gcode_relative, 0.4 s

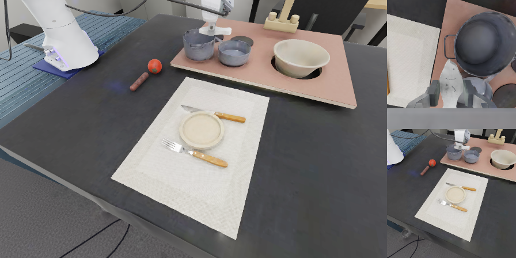R 531 124 168, 2 2 -100, -25 97 1, 34. Camera 697 -399 389, -25 53 -81, 92 39 -2

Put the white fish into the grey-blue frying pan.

G91 G1 X29.6 Y39.9 Z-26.8 A-0.1 B-0.2 C-2.8 S0.0
